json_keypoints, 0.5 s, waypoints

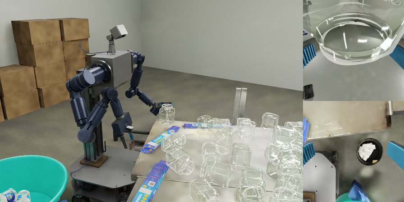R 310 -412 143, 29 4 -96, 4 -100 -3, 92. L 336 242 150, 44 -81 39, 88 48 -1, 92. Camera 918 -1671 909, -33 88 -34, 94 35 0
{"right": {"points": [275.0, -416.7, 257.3, 307.2, -356.5, 144.0, 312.2, -467.9, 141.1]}, "left": {"points": [283.3, 339.3, 103.4, 385.6, 268.9, 149.4, 287.2, 215.4, 150.1]}}

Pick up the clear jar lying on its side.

{"right": {"points": [274.9, -416.7, 257.2, 307.0, -356.5, 143.8, 312.0, -467.9, 140.9]}, "left": {"points": [270.5, 363.7, 164.3, 372.8, 292.9, 209.6, 274.2, 239.9, 211.1]}}
